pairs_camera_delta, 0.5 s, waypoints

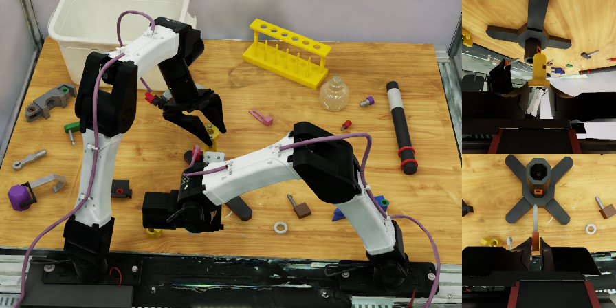R -52 132 1374, 8 -11 99, 99 7 -7, 14. L -41 -46 1414, 35 82 44, 65 -56 52, 40. Camera 1199, 0 -64 -77

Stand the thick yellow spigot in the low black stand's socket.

R: position x=+1 y=+3 z=+3 rotation rx=+0.0 ry=+0.7 rz=-0.1 grip=-14 | L: position x=+8 y=+20 z=-31 rotation rx=+0.2 ry=+5.2 rz=+6.9 grip=-40
